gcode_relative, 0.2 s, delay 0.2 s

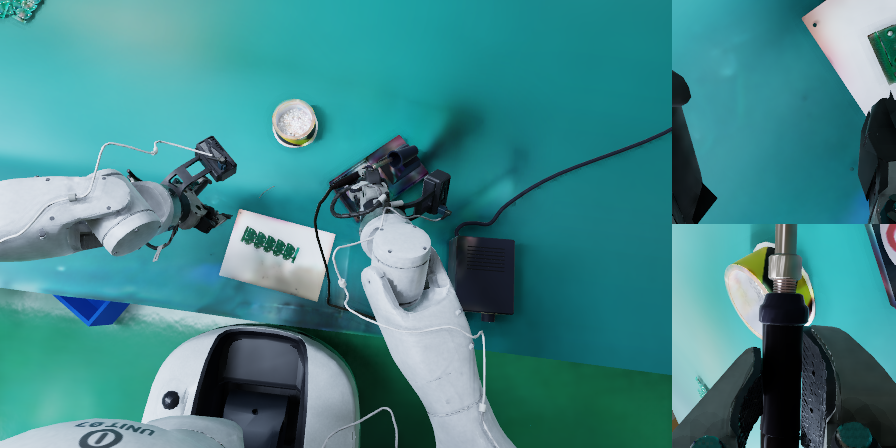R 508 -215 135, 70 22 -68, -68 -10 -73, 14. L 431 55 97, 28 -25 -92, -67 -74 0, 59. Camera 275 -190 945, 17 2 -99, 12 -99 0

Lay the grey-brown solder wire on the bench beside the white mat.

T1 G91 G1 X3.5 Y-3.5 Z-2.9 A0.0 B0.0 C0.0 S0.0
T2 G91 G1 X0.0 Y0.0 Z0.0 A0.0 B0.0 C0.0 S60.5
